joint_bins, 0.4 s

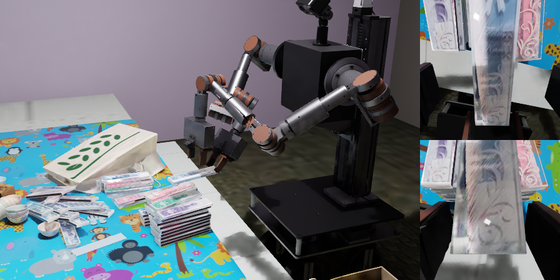R joints -53 106 42 -90 -12 99 47, 423 46 203, 62 13 -77, 22 -98 1, 49. L joints -145 -101 142 -74 -34 112 -84, 499 65 254, 9 2 -100, 22 -97 0, 72. Camera 1034 1674 946, -32 -88 -34, -94 34 0

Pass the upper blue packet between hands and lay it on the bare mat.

128 129 128 129 127 128 129 138 127 130 130 127 126 127 128 255
